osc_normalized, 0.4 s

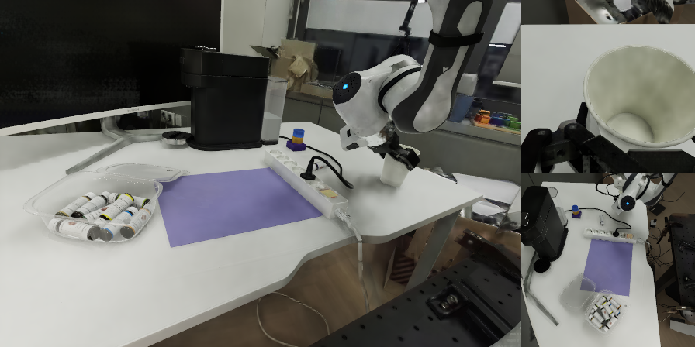R 458 -462 68, 1 -82 -57, -100 -1 0, 86. Camera 44 253 321, 77 -48 -43, -48 -87 11

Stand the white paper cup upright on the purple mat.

[-0.001, 0.003, 0.095, 0.000, 0.000, 0.000, -0.69]
